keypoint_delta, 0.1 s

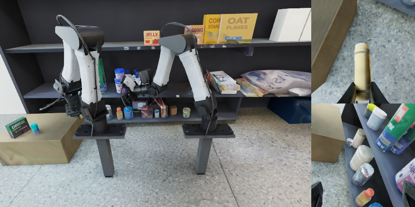R -188 368 834, -89 29 36, 20 -47 86, 86. L -402 455 729, -14 88 45, 90 -7 42, 16. Camera 439, 0 46 89, 100 0 0

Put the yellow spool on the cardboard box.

R494474505495483539539503533 L470509504431492491463486494
